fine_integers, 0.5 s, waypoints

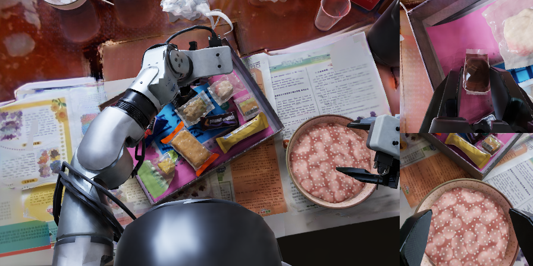R 194 -245 151, 26 62 -74, 92 -39 0, 71. L 387 -19 35, 24 -42 -88, -97 -7 -23, 25. Camera 111 7 713, 21 -1 -98, -6 -100 0
19399,-24518,15113,-21810,-14352,-8378,7083,38735,-1872,3533,20831,-20445,7190,2466

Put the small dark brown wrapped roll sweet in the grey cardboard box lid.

19397,-24512,15109,-21809,-14353,-8378,7191,38588,-690,5744,20937,-20609,7123,3414
